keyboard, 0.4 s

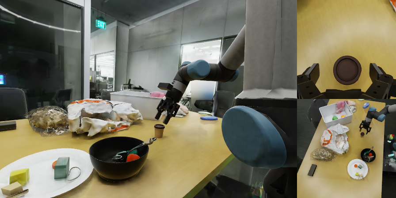R 72 184 669, -42 89 -19, -39 2 92, 75. Camera 271, 1 13 99, 100 -7 0

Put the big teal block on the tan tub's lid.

> r5 i1 l4
